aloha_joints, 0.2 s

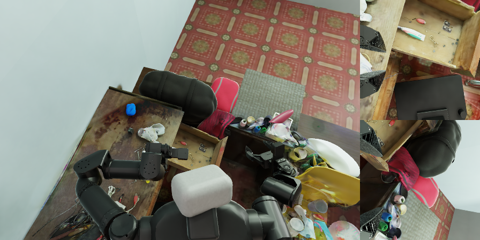R joints 19 -6 -28 -152 18 69 59, 374 -346 120, 79 19 -59, 24 -97 1, 92. L joints 113 135 92 -143 -32 89 -93, 314 114 87, 2 -11 -99, -99 15 -4, 34. Camera 31 53 1198, 42 -2 -91, -6 -100 -1
[1.980, 2.351, 1.608, -2.500, -0.558, 1.557, -1.629, 0.37, 0.336, -0.109, -0.494, -2.662, 0.322, 1.209, 1.029, 1.00]

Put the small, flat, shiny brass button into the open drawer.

[2.256, 2.091, 1.869, -2.657, -0.550, 1.531, -1.590, 0.38, 0.336, -0.109, -0.494, -2.662, 0.322, 1.209, 1.029, 1.00]
